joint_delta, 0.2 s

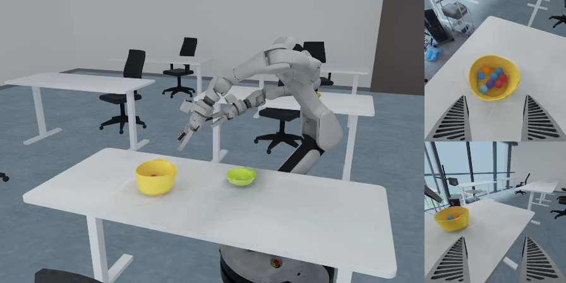R joints -128 4 7 -163 4 -17 6, 339 -261 217, 93 -1 -37, -2 -100 -1, 119. L joints -67 39 127 -117 -145 11 46, 586 41 230, 53 -17 -83, -26 -97 4, 118. Camera 1019 1689 859, -32 -88 -34, -94 34 0

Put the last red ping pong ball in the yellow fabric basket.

L487493513500493497491502
